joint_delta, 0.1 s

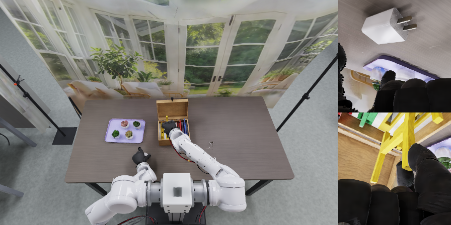R joints -66 -75 39 -101 -77 20 37, 493 58 188, 15 54 -83, -98 -2 -19, 6, tips 19 -132 189, 17 -154 185, -2 -123 118, 10 -123 107, 24 -120 99. L joints 105 -52 -48 -110 9 58 47, 364 221 58, 61 -35 -71, 50 87 0, 57, tips -38 105 201, -32 175 200, -28 122 116, -12 121 111, 6 120 103. Camera -180 16 1365, 57 1 -82, -1 -100 -2

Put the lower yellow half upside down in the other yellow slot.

R471509483508475514441494t500499500i500500500 L500500500500500500500502t501501500i501499500
